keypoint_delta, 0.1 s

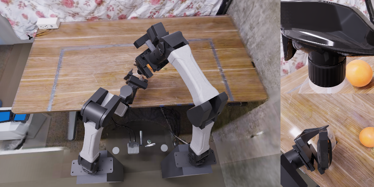R 59 643 452, -32 89 31, 72 2 69, 73. L -26 787 548, 31 -10 94, 88 42 -25, 58. Camera 873, 0 88 47, 100 0 0

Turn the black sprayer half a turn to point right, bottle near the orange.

R499501501499498503500498501 L501499500496497502504500499
